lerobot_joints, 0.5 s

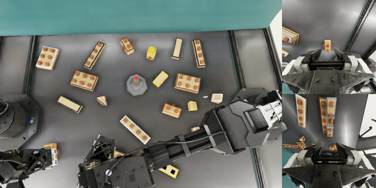R joints 17 49 -56 -8 87 -144, -151 117 134, 9 21 -97, -94 33 -1, 50. L joints -42 -19 50 1 59 38, -141 304 84, 1 0 -100, -18 98 -1, 50. Camera -120 -7 704, 29 -2 -96, -3 -100 1
{"right_j1.pos": 17.0, "right_j2.pos": 48.7, "right_j3.pos": -56.2, "right_j4.pos": -8.1, "right_j5.pos": 87.5, "right_j6.pos": -144.0, "right_grip.pos": 82, "left_j1.pos": -41.7, "left_j2.pos": -18.7, "left_j3.pos": 50.3, "left_j4.pos": 0.5, "left_j5.pos": 58.5, "left_j6.pos": 37.8, "left_grip.pos": 82}

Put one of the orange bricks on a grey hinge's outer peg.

{"right_j1.pos": 17.1, "right_j2.pos": 47.9, "right_j3.pos": -55.0, "right_j4.pos": -8.0, "right_j5.pos": 85.9, "right_j6.pos": -143.6, "right_grip.pos": 83, "left_j1.pos": -41.4, "left_j2.pos": -17.9, "left_j3.pos": 51.6, "left_j4.pos": 0.6, "left_j5.pos": 57.2, "left_j6.pos": 38.0, "left_grip.pos": 83}
